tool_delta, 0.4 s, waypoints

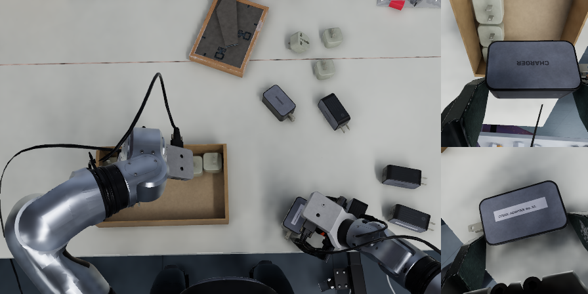R 161 901 151, -55 77 33, 51 0 86, 79. L -151 782 206, -28 96 1, 5 2 -100, 66. Camera 917, 0 95 31, 100 0 0

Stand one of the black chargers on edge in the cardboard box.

R500500500500500500501 L448502520499474503490
